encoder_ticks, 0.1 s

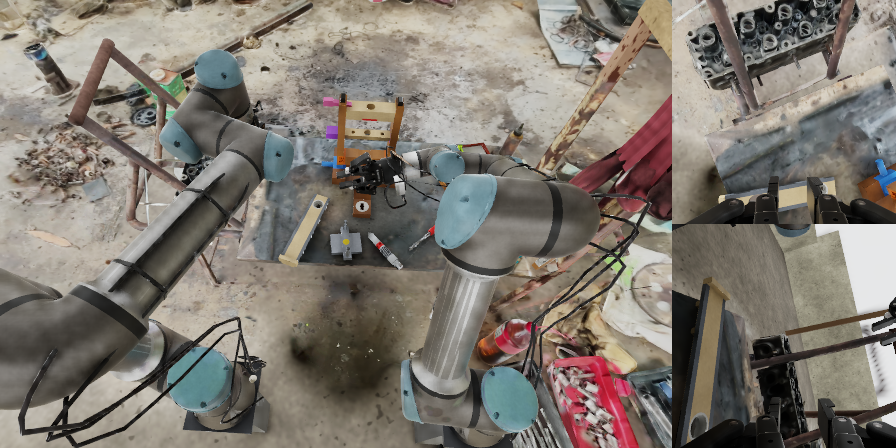R joints 86 -63 100 -86 -18 -30, 551 49 179, -14 96 -23, 18 25 95, 34. L joints 68 -100 105 -106 -86 91, 489 272 305, 20 -1 -98, 90 -39 19, 27. Camera -135 47 1015, 54 1 -84, 6 -100 2
3030,1334,3184,1068,1848,1709,34,2820,915,3241,843,1069,3086,27

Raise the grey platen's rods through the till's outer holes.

3107,1330,3040,1073,1506,1884,34,2820,915,3241,843,1069,3086,26
